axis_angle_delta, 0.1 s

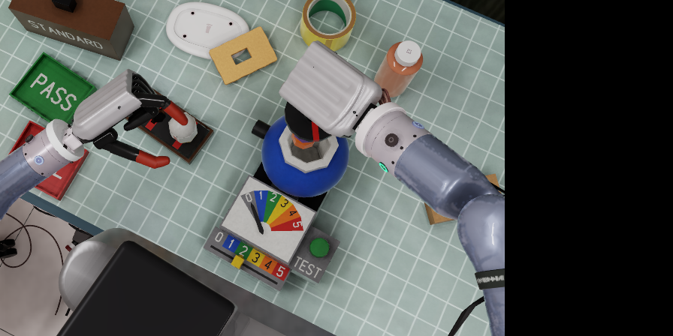R 489 9 357, 2 8 -100, 19 98 9, 25, tips -12 74 144, -28 113 143, -27 76 81, -46 83 80, -63 89 75. L 374 165 312, -2 -100 -5, 82 -4 57, 53, tips 14 57 146, 28 125 143, 26 80 79, 43 81 74, 61 89 69. Camera 230 -36 1109, 19 10 -98, 47 -88 0

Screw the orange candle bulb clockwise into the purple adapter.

right position: 0.1 0.2 -0.6; rotation: -0.34 -0.59 0.73 2.7; gripper: 0.0; thumb: 0.0 -0.1 0.0; index: 0.0 -0.1 0.0
left position: 0.0 0.0 0.0; rotation: -0.35 0.93 0.11 0.1; gripper: 5.8; thumb: 0.0 0.0 0.0; index: 0.0 0.0 0.0
